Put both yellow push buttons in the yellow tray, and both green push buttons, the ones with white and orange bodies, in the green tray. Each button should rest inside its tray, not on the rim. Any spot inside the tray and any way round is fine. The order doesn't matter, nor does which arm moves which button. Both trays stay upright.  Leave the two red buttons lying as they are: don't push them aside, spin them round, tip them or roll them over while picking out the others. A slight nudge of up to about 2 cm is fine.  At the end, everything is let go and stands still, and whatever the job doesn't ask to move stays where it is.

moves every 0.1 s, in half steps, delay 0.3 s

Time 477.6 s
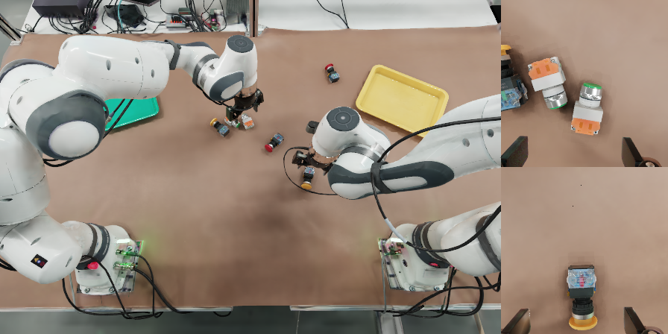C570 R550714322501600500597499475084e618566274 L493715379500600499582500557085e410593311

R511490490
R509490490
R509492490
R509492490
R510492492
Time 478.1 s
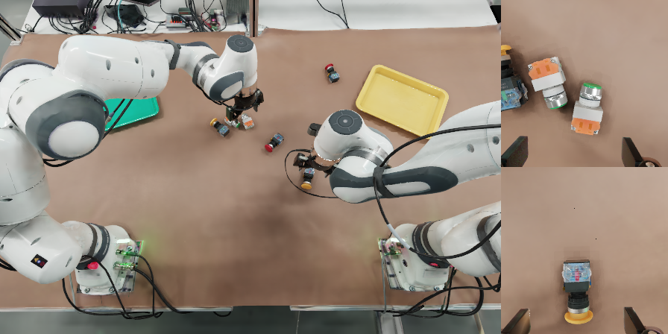C570 R551714320501600500597499475084e619566272 L493715379500600499582500557085e410593311

R507492496
R503494497
hold
hold
hold
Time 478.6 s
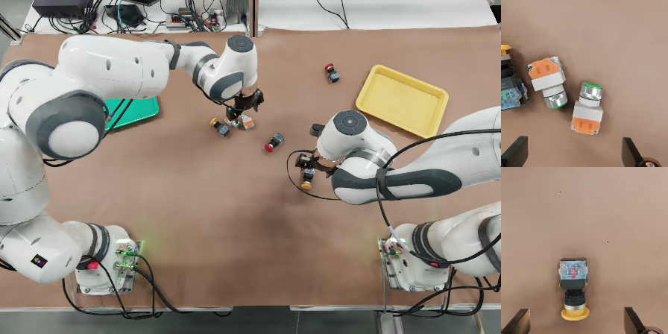C570 R552713319500600500597500476084e620565270 L493715379500600499582500557085e410593311

R498504501
R498504501
R498504501
R498504501
R498504501
R498504501
R498504501
R498504501
R498504501
R498504501
R498504501
R498504501
hold
R497502503
R497500503
R495498504
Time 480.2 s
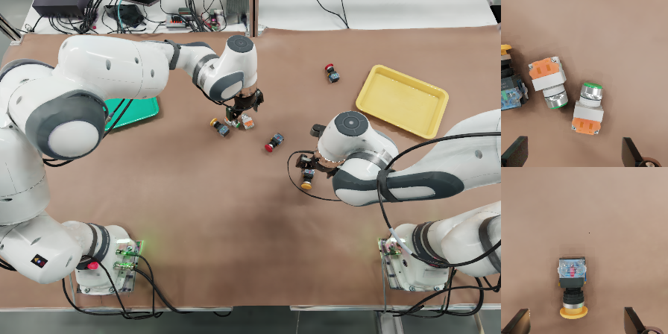C570 R553713319500600500597500476084e620565269 L493715379500600499582501557085e410593311

R496498506
R498498505
hold
hold
hold
hold
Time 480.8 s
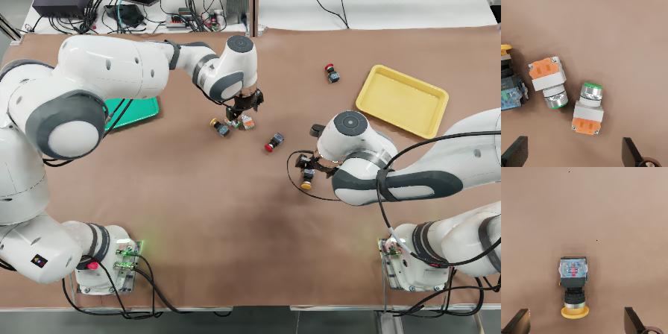C570 R552713319499600500597501476084e620565269 L493715379500600499582501557085e410593311

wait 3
R496506512 L510508503
R493512522 L520518508
R490540533 L525546511
R490568539501500497500 L530576513
R489582535 L534592518
R487588519 L534594520
R485584507 L531588523
R489568499 L523568524
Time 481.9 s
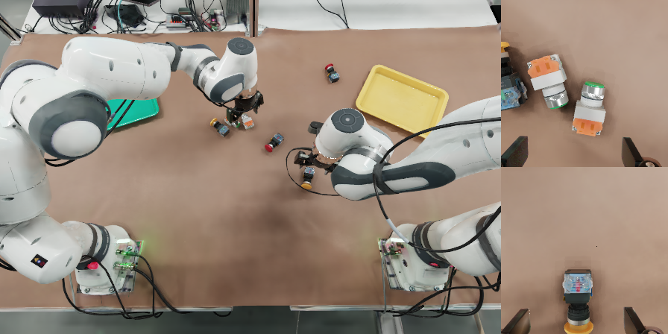C570 R552717324500600501597501477084e618567276 L493718378500600498582501557085e410595312

R490552495 L516550522507500502500
R493530492 L512532521507502502500
R493514492 L509522520508502504500
R495502491 L509516520508502504460
R495496491 L508514518508502504460
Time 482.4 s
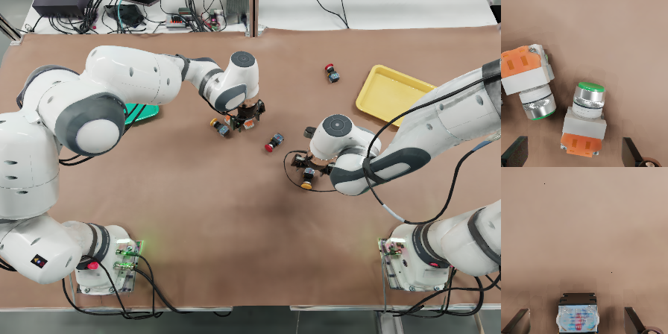C570 R552731326500600498597500476084e612573292 L495730378501600496582501557085e413602316

R497494491504504501460 L508512518508502504460
R497492492504504501460 L509510520508502504460
R499490492504502499460 L507508521508502504460
R499490492504502499460 L507506521508502504460
R499484492504502499460 L506494519508502504460
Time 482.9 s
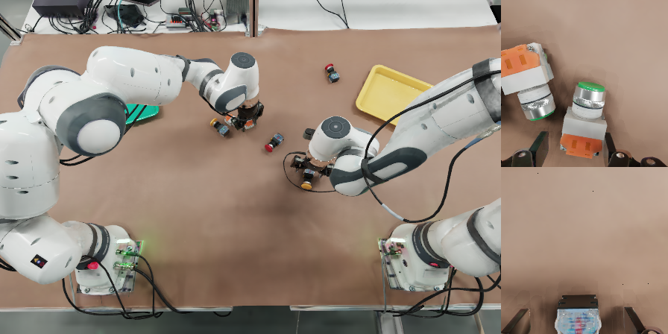C570 R552733326500600498597500476077e611574294 L495731378501600496582501557048e414602316

R499480492504502499460 L505480520508502504460
R501454491504502499464 L504444518508502504460
R502428489504502499464 L501412515508502504490
R505394490506502498464 L497396510506502504490
R514366491507500496490 L497394503504502505490
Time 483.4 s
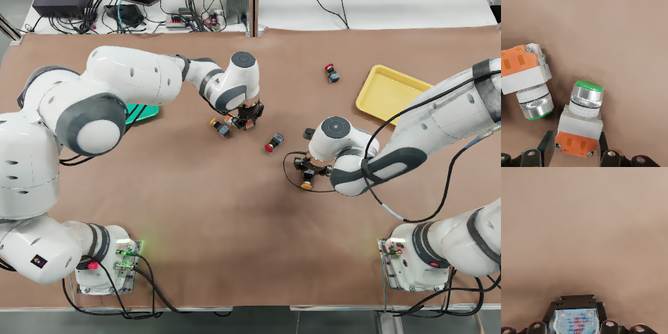C570 R551733326499600498597500476035e611574293 L496729378502600497582501557041e413601316

R523382492509498495490 L497426497
R528408490509498495490 L498460494
R532438487507500496490 L497490492
R530460483504500494490 L500504494
R528472484502500495490 L501506496
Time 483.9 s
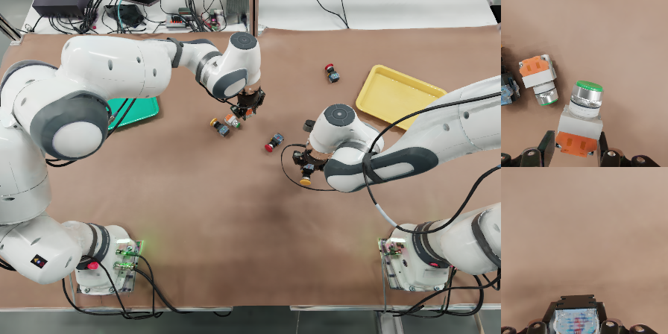C570 R548718326498600497597502475035e615569283 L496712380501600500583499556041e411594311

R524478483 L503504497
R522482484 L504502499
R521482487505500496490 L504502499
R521482487505500496490 L504502499
R520480489505500496490 L504502499
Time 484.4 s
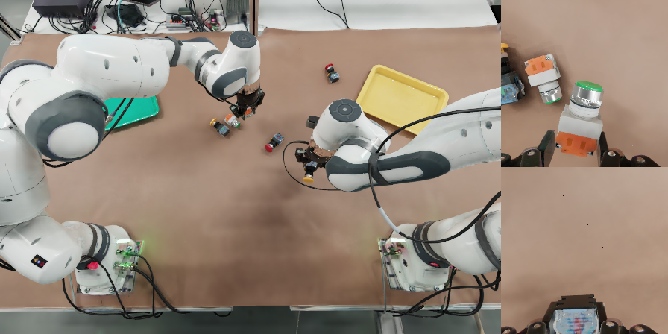C570 R549713326498600498597501475035e618567276 L495711380500600500583500556041e410593311

R515482495 L504502501
R509484501 L503502503
R501490504 L502502506
R497498503 L502500506
R494502502 L504500505
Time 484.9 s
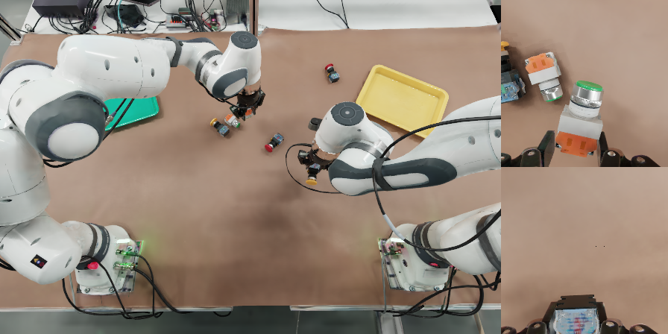C570 R552712324500600499597500475035e619566272 L495712379500600500583501556041e410593311

R494506502 L503500503
R494506500 L503502503
R494506500 L503502501
R494506500 L503504501
R494506500 L503504501
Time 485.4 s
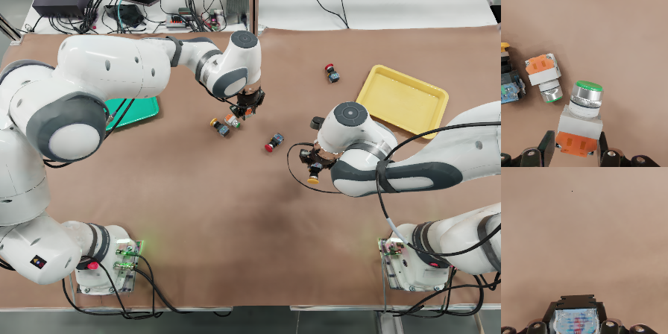C570 R553711324500600501597500475035e620565270 L495711379500600500583501556041e411593310

R494506500
R494506500
R494506500
R494504500
R492502503
R492500503
R493498504
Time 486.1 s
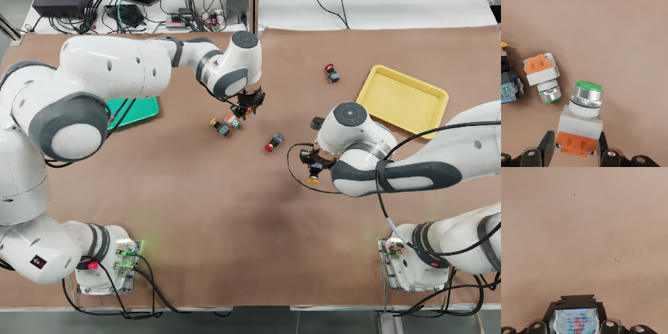C570 R553711324500600500597500475035e620566270 L496712380500600499582501557041e411594311

R497498503
hold
hold
hold
R511500509 L488498502
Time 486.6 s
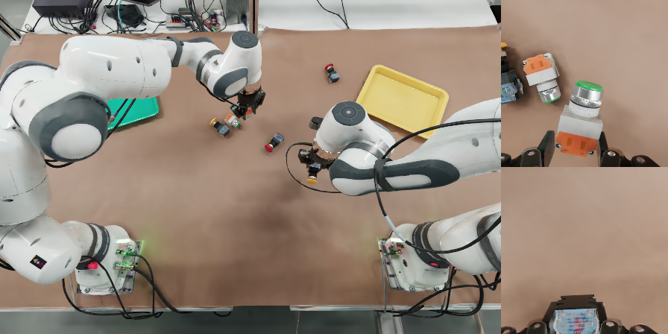C570 R552711324500600500597500475035e620566271 L496712380500600500583501556041e411594311

R520500516 L476498504
R542498536 L448498509
R562498553 L422496514
R577496565 L403494514
R585496568 L393488513
R587496563 L389484510
R586494560 L390484506
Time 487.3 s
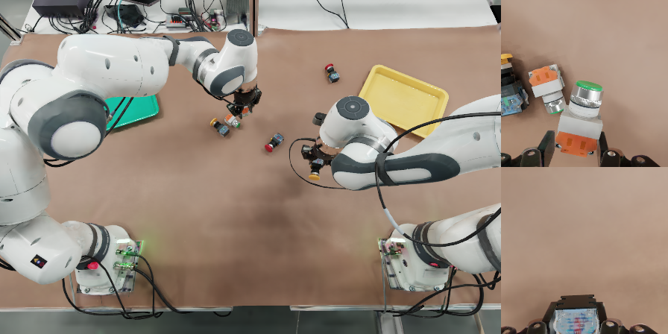C570 R556711329500600500596500473035e620566272 L491713382499600499583502556041e409593311

R587494557 L391484503
R587494557 L392486501
R585492558 L395486502
R585492558 L395486502
R582492561500494500490 L395486502
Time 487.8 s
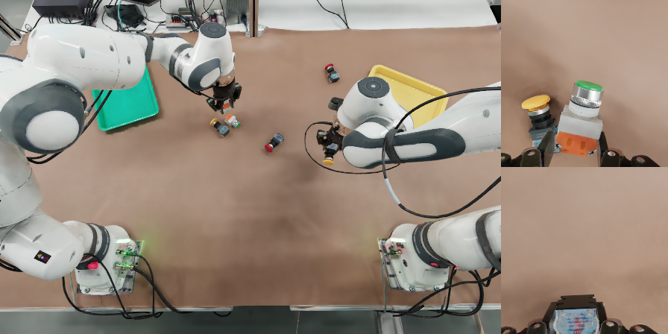C570 R570711343500600500596500473035e623566275 L472712387499600498583502556041e401588311

R581490563500494500490 L396488504
R579492566500494500490 L396488504
R578494567499494498490 L398488503
R577496565499492498490 L399488503
R577498565497492497490 L399488503
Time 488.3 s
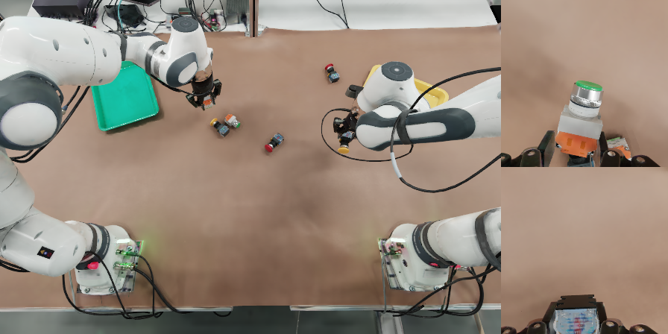C570 R584710354499600501596501472035e625566277 L454711391499600498583502556041e394583309

R579498566497492497490 L399488503
R579498566497494497490 L399488503
R580498568497494497490 L399488503
R579498566497492497490 L399488503
R579498566497492497490 L401488502
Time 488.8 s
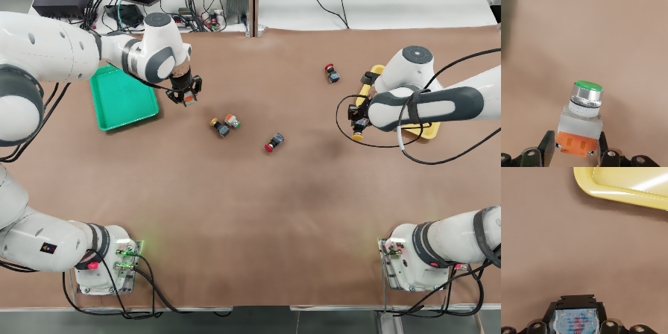C570 R598709366499600501596502472035e628567282 L436711395499600498583502556041e388580308

R579498566497492497490 L402488504
R579498566497492497490 L402488504
R578496567497492497490 L404490503
R578498567497492499490 L404490503
R580500568497492499490 L404490503
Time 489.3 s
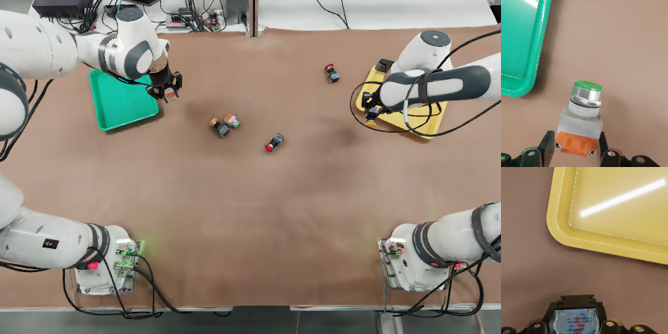C570 R611709379499600502596501472035e630568289 L418710399499600498583502556041e382578307

R579500566497492497490 L406490502
R578506567495494498490 L404492503
R576510567495494498490 L406496504
R576514567497492499490 L406498504
R575526565497492499490 L407506506
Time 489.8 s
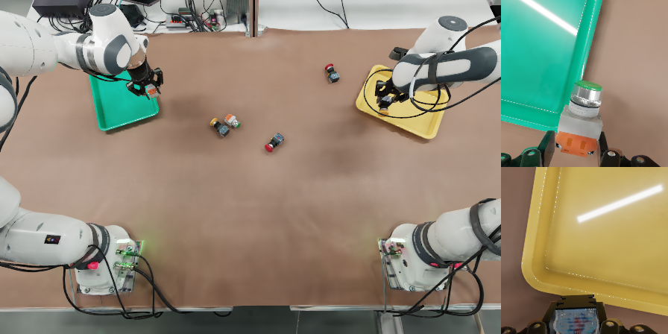C570 R625708391499600502596501472035e633571296 L399709402499600498583502556041e377578307

R574536563497492499490 L408512508
R569542561496492499490 L411520511
R555556551496492499490 L420540513
R544568542497494499490 L427558514
R532572533497494499490 L434568516
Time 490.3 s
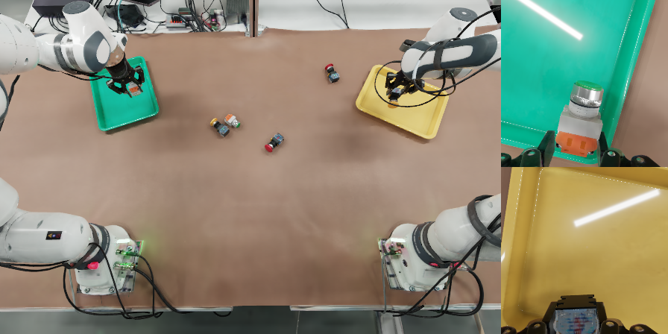C570 R639713403499600502596501472035e637577306 L381710405499600498583502556041e373578307

R521566525499494498490 L451578517
R515556518502492499490 L465582516
R511536513502492499490 L482576515
R512520511502492499490 L493568511
R511506509501492497490 L499550509
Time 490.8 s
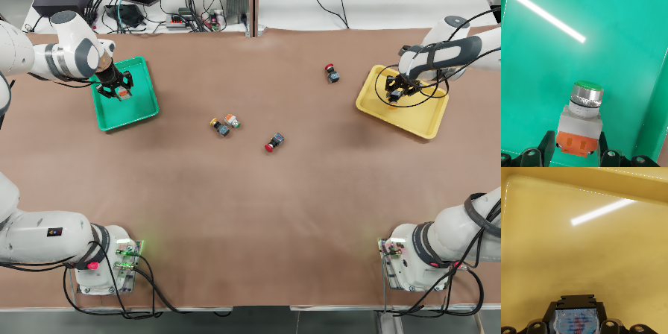C570 R645726408499600499596500472035e640585317 L368719406499600498583502556041e369582312

R511496509501492497490 L499534509
R511494507501492497540 L498518507
R510494505501492497540 L498508507
R510490505501492497540 L499504504504500499540
R510486503501492497540 L499504504504500499540
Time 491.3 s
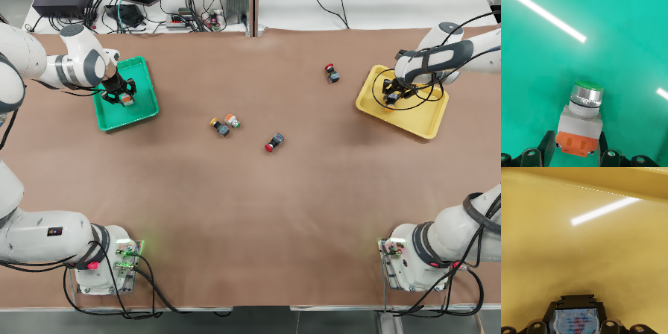C570 R645731409499600499596501472035e640588320 L366729407499600498583502556041e368587318

R510462503501494497531 L499502503504500499540
R506436500501496497519 L499498503504500499536
R507402496499496498507 L500476500504500499523
R504374488 L499454496502500499511
R505380484 L506426494
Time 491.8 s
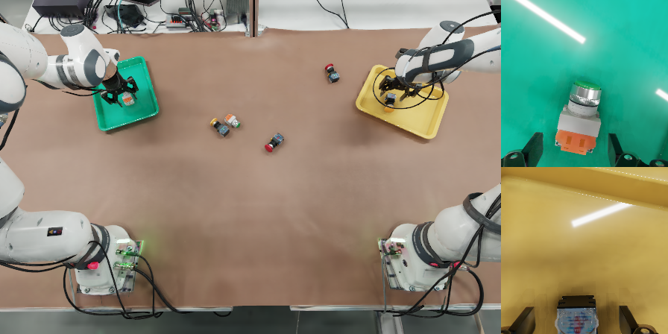C570 R646729411499600500596501473080e640588320 L366729408499600499583501556068e368587318

R504398480 L513404487
R503436478 L537404477497506499500
R503466478 L561412469497512499500
R503486478 L578428463497516499500
R502492476 L591450456498520501500
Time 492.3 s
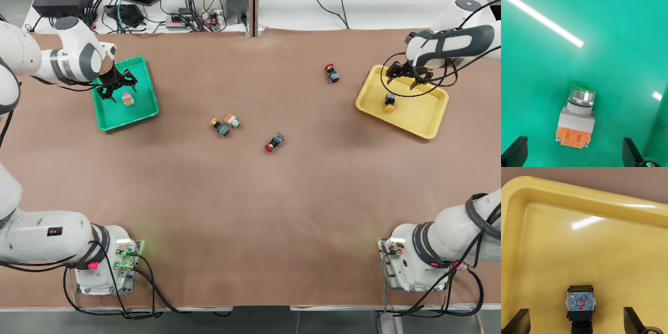C570 R646713413500600501596500473084e639582313 L366722410500600501583500556085e369584315

R501492478 L595468451496524501500
R501492478 L593476449496526501500
R502490480 L589484451497530503500
R501490483 L585486452497532503500
R498488488 L583488453498532505500
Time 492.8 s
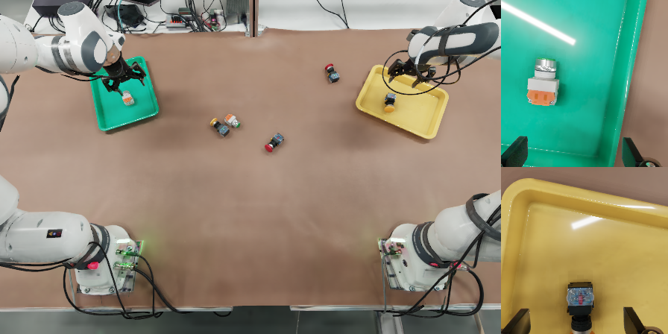C570 R646711412500600501596500474084e639581312 L382711408501600501588498547085e372579309

R497490492 L581490453499534504500
R497494497 L580492456500536506500
L578494456501538508500
R496504501 L577494459501538508500
R497506503 L576496462501540508500
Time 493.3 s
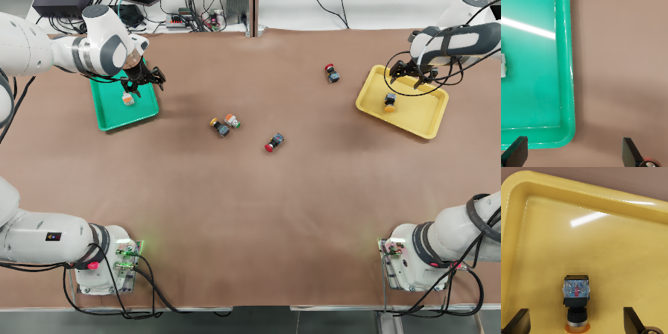C570 R647709410500600500597500475084e639580310 L401710403503600500596497529085e376578307

R498504505 L574498464501540508500
R499504504 L574500464501542508500
R499504504 L575502466501542508500
R499504504 L576504470501542508500
R499504504 L578508474501542508500
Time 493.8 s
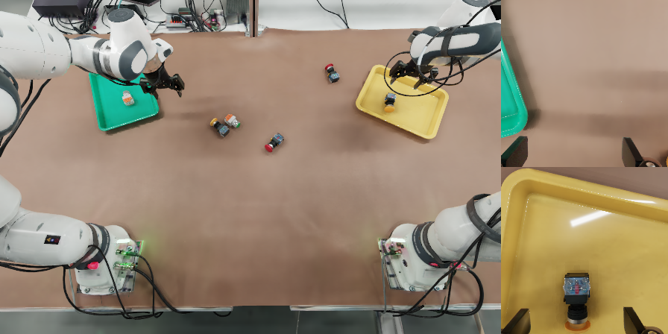C570 R646709409500600500597499475084e639579310 L419710398504600500600496506085e381578307

R498504505 L581510479501542508500
R498504505 L581510483501540508500
R499504504 L583510484501540508500
R499504504 L584510486501538508500
R502504506 L584510486503538508500
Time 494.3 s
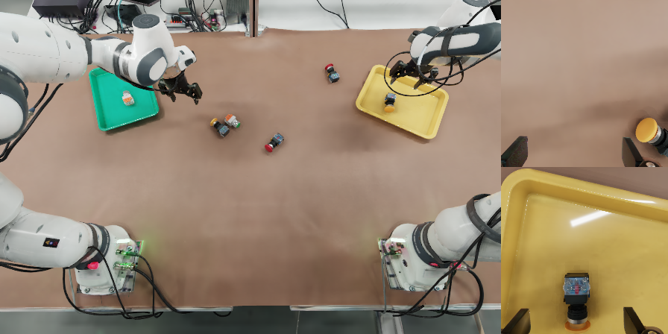C570 R646709409500600500597500475084e639579310 L436710392503600499598497481085e385579306

R502504506 L584510486503536508500
R500502506 L586510486503534508500
R500502506 L584508486503534508500
R500500506 L583508489503530508500
R500500506 L573508492503528508500
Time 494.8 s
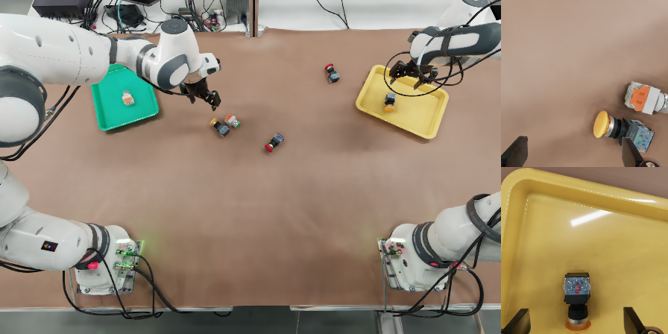C570 R646709409500600499597500475084e639579310 L454711388503600499591497459085e390582309

R500500506 L558508497503522508500
R499500504 L546506499503518508500
L537506502502514506500
L530504502502512506500
L524504502503510508500
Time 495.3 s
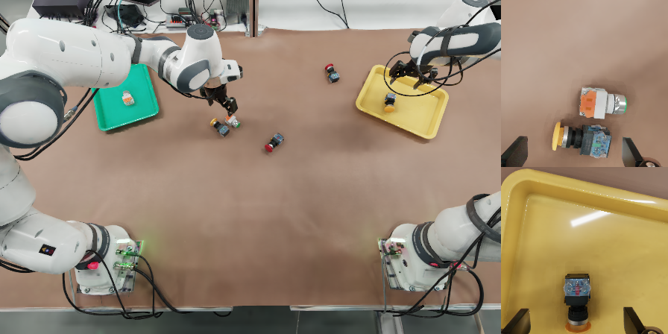C570 R646710410500600500597500475084e639579310 L469712384503600499583497445085e396586311

L520504502503508508500
L516502503504508507500
L515502501504508507500
L513502502504506507500
L513502502504506507500
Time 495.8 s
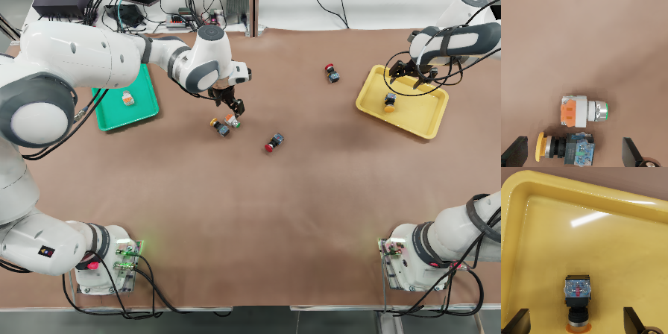C570 R646710410500600500597500475084e639580310 L475713383503600498581497441085e398588313

L510502503503506508500
L506502504503504508500
L500502506503504508500
L498502507504504507500
L496502506504504507500
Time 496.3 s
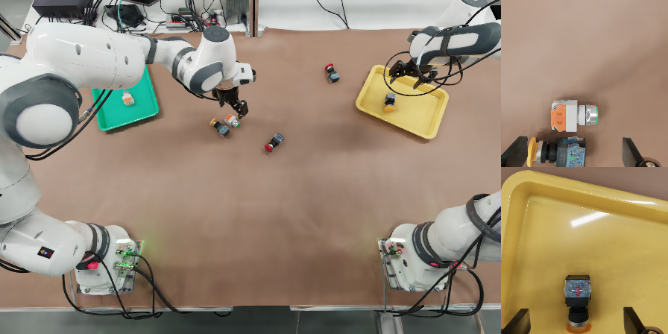C570 R646710410500600500597500475084e639580310 L478713382503600498579497439085e400589313

L495500504504504507500
L497500503504502505500
hold
hold
hold
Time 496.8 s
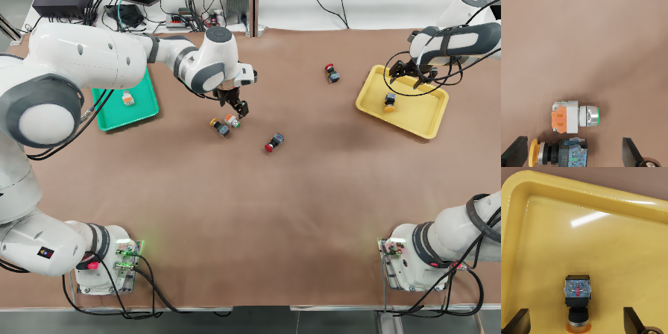C570 R646710410500600500597500475084e639580310 L478713383501600499578499437085e400590314

hold
hold
hold
hold
R489500498500498500500 L501510502
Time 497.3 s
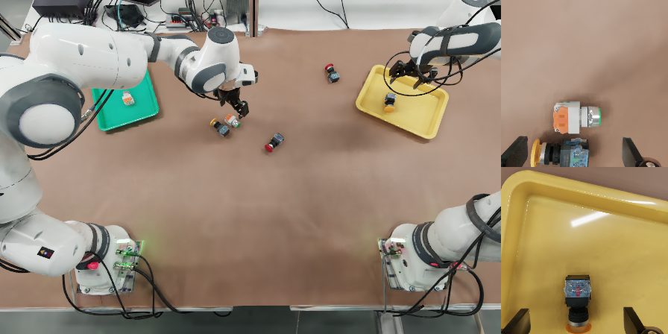C570 R646710410500600500597500475084e639580310 L478713383500600500578500437085e400590314

R477500495500496500500 L501520504
R449500488502490499500 L502544506
R426500481502486499500 L505566509
R413500475502484499500 L508580512501502497500
R408500466502482499500 L508580512
R409496463504484499500 L506572513
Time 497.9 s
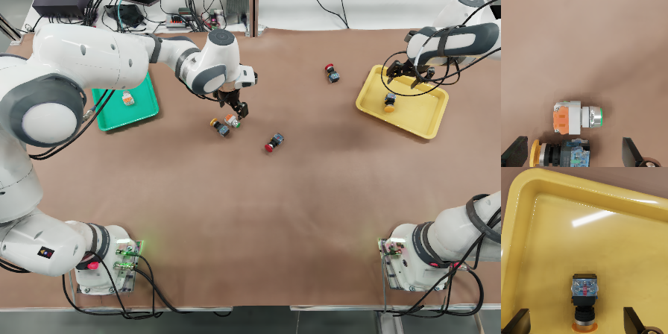C570 R642710410500600500597500477084e638580310 L478716383499600499578501437085e401591315

R414492459503484497500 L506562513
R416488457503484497500 L504542511
R418484456502484495500 L503528509
R420484458504486494500 L500514506
R421486459504486494500 L500506506
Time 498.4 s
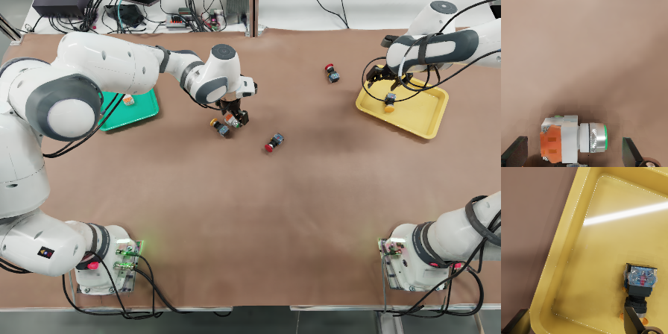C570 R623712408498600501599502489084e633579310 L478730383500600498578499437085e403598320

R421486459504486494500 L499502504504500501460
R421488459504486494500 L499500504504500501460
R423488461504486494500 L499498504504500501460
R423488461504486494500 L499496504504500501460
R424488463506486494500 L501496502504500501460
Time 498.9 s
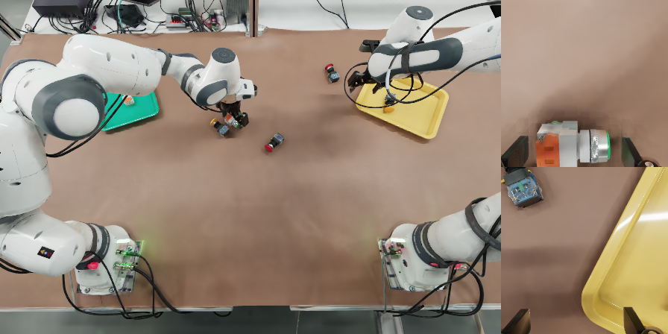C570 R605712404497600502600503501084e628578308 L478732383500600498578499437076e403600321

R425488464506486494500 L501494502504502501460
R425490464506486494500 L501480502504502501460
R423490465504486494500 L499466503
R425492466504486494500 L499454503
R422492470504486494500 L492430501
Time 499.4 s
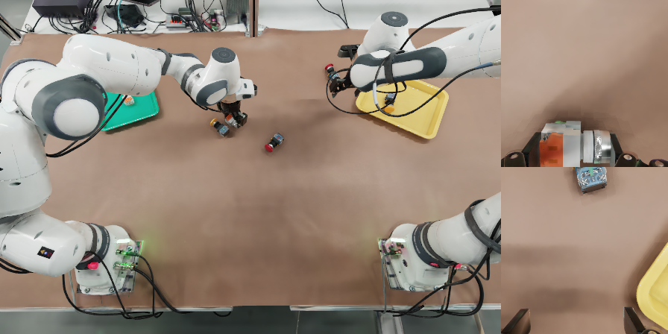C570 R587712399497600503599503512084e624578307 L478732383500600498578499437061e403600321

R421494474507486496500 L485412499
R419494479507486496500 L480400496
R416496482507486496500 L462406500500496500490
R415500485505486496500 L444420502499494498490
R414502489505486496500 L429434503497492497490
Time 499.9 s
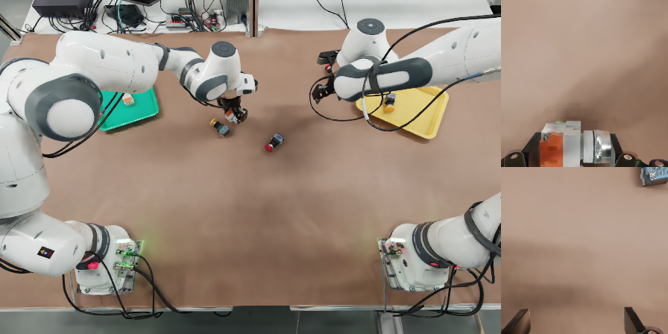C570 R570711393496600504597503523084e619578305 L478725385499600500578501437061e402597319

R412506490505486496500 L420450502494490496490
R411508492503486497500 L415460499494490496490
R410508490503486497500 L418464501494490496490
R410506490503486497500 L415470499494488496490
R410506490504486494500 L416472501496488495490
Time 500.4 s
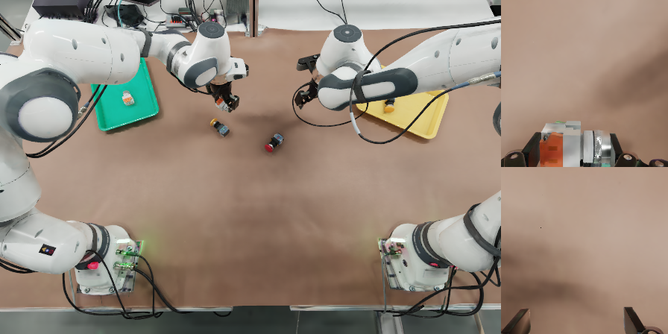C570 R553710388495600506594502534084e614579305 L469713391498600502581503442061e397590316

R412504490504486494500 L417476503496486495490
R412504490502486495500 L415478506497486497490
R412504490502486495500 L416480507499486496490
R413504492502488495500 L418480507498486494490
R413504492502488495500 L418482507498486494490
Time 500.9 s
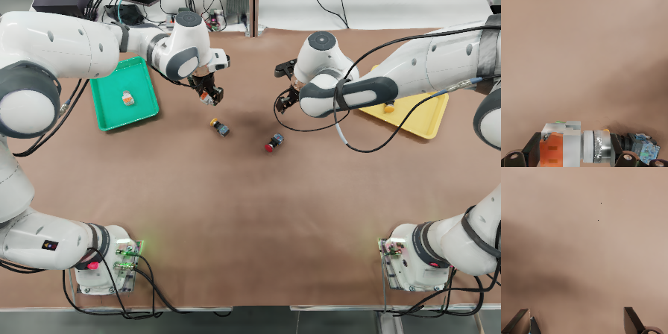C570 R535711384493599508589503545084e608583307 L454711396498600501587502450061e391587315

R410504490504486494500 L417482509500486494490
R411504492504486494500 L417482511500486494490
R408504491504486494500 L419482511500488494490
R409504493502488495500 L420482513502488493490
R410504495503488497500 L422484514501490491490
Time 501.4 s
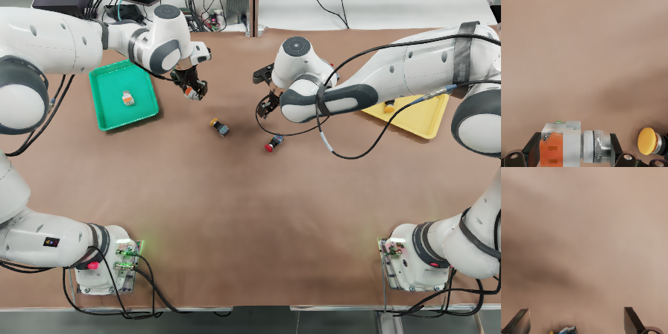C570 R517711380492599508584503555084e601588309 L439710401496600500592503460061e386585314

R408504496503488497500 L430484511501492491490
R408504496505486496500 L437484509501494491490
R408504496505484496500 L443484507502494493490
R408504496505484496500 L464484500502498493490
R410504497505484496500 L482482496502500493490
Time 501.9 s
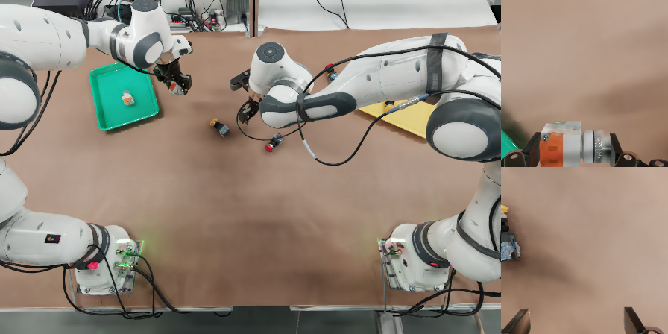C570 R499712376490599508578503563084e594594310 L423710407497600499595503468061e382584315

R418502501505484496500 L495482491504502492490
R434502505503488497500 L501482489504502492490
R446502510503490497500 L501482489502502493490
R458500512503490497500 L500484487502502493490
R464500512505492496500 L498486488502502493490
